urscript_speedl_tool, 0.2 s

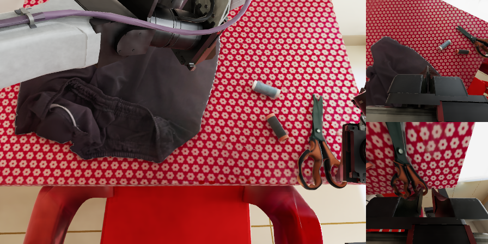R 327 537 127, 4 97 22, 100 -2 -9, 26. L 60 435 337, 71 59 38, 48 0 -88, 0. Camera 552, 2 92 40, 100 -2 0

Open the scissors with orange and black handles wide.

speedl(in_tool([0.005, -0.004, 0.001, 0.01, 0.01, 0.00]), a=5) # right
rq_move(255) # right
speedl(in_tool([0.003, 0.003, 0.001, -0.01, 0.01, 0.01]), a=5) # left
rq_move(255) # left
